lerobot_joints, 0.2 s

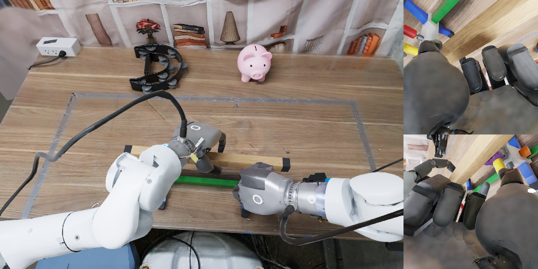R joints -69 -67 8 -145 -80 53 8, 366 -118 173, 70 -5 -71, -5 -100 1, 24, tips -37 -148 233, -35 -179 233, -9 -140 134, 11 -142 126, 27 -153 114. L joints 26 43 65 -144 62 58 -56, 421 -33 180, -2 -25 -97, 100 -6 -1, 39, tips -43 145 229, -41 192 229, -13 148 138, 9 151 137, 24 157 119. Camera 111 -3 786, 53 2 -85, 3 -100 0
{"right_j1.pos": -68.6, "right_j2.pos": -66.5, "right_j3.pos": 8.5, "right_j4.pos": -145.3, "right_j5.pos": -80.1, "right_j6.pos": 53.5, "right_j7.pos": 8.2, "right_grip.pos": 25, "right_thumb_x.pos": -36.6, "right_thumb_y.pos": -147.7, "right_thumb_z.pos": 232.9, "right_index_x.pos": -35.2, "right_index_y.pos": -179.5, "right_index_z.pos": 232.6, "right_middle_x.pos": -8.6, "right_middle_y.pos": -139.9, "right_middle_z.pos": 134.0, "right_ring_x.pos": 11.1, "right_ring_y.pos": -142.1, "right_ring_z.pos": 126.2, "right_little_x.pos": 27.2, "right_little_y.pos": -152.6, "right_little_z.pos": 113.9, "left_j1.pos": 26.0, "left_j2.pos": 42.8, "left_j3.pos": 64.6, "left_j4.pos": -143.8, "left_j5.pos": 62.4, "left_j6.pos": 57.7, "left_j7.pos": -56.2, "left_grip.pos": 41, "left_thumb_x.pos": -42.7, "left_thumb_y.pos": 144.8, "left_thumb_z.pos": 228.7, "left_index_x.pos": -41.4, "left_index_y.pos": 192.3, "left_index_z.pos": 229.0, "left_middle_x.pos": -13.0, "left_middle_y.pos": 148.4, "left_middle_z.pos": 138.3, "left_ring_x.pos": 9.0, "left_ring_y.pos": 150.8, "left_ring_z.pos": 137.3, "left_little_x.pos": 24.0, "left_little_y.pos": 157.3, "left_little_z.pos": 119.4}

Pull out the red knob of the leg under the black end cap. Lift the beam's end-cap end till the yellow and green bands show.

{"right_j1.pos": -68.6, "right_j2.pos": -66.5, "right_j3.pos": 8.5, "right_j4.pos": -145.3, "right_j5.pos": -80.1, "right_j6.pos": 53.5, "right_j7.pos": 8.2, "right_grip.pos": 28, "right_thumb_x.pos": -36.3, "right_thumb_y.pos": -148.4, "right_thumb_z.pos": 232.7, "right_index_x.pos": -35.0, "right_index_y.pos": -178.9, "right_index_z.pos": 232.4, "right_middle_x.pos": -8.6, "right_middle_y.pos": -139.9, "right_middle_z.pos": 134.0, "right_ring_x.pos": 11.1, "right_ring_y.pos": -142.1, "right_ring_z.pos": 126.2, "right_little_x.pos": 27.1, "right_little_y.pos": -152.8, "right_little_z.pos": 113.8, "left_j1.pos": 23.2, "left_j2.pos": 43.6, "left_j3.pos": 62.6, "left_j4.pos": -146.5, "left_j5.pos": 62.2, "left_j6.pos": 58.6, "left_j7.pos": -60.1, "left_grip.pos": 44, "left_thumb_x.pos": -42.7, "left_thumb_y.pos": 144.8, "left_thumb_z.pos": 228.7, "left_index_x.pos": -41.4, "left_index_y.pos": 192.2, "left_index_z.pos": 229.0, "left_middle_x.pos": -13.0, "left_middle_y.pos": 148.4, "left_middle_z.pos": 138.3, "left_ring_x.pos": 9.0, "left_ring_y.pos": 150.8, "left_ring_z.pos": 137.3, "left_little_x.pos": 24.0, "left_little_y.pos": 157.3, "left_little_z.pos": 119.4}
